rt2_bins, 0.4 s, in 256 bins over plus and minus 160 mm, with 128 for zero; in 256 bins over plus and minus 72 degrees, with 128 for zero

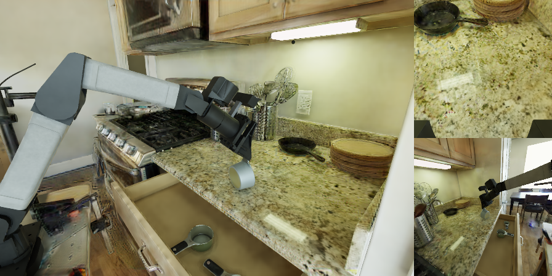R 583 -66 109, 80 -9 -60, -11 -99 0, 34. Camera 222 -498 361, 45 83 -33, 87 -48 -3

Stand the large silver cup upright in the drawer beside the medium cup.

0 128 128 128 128 128 128 141
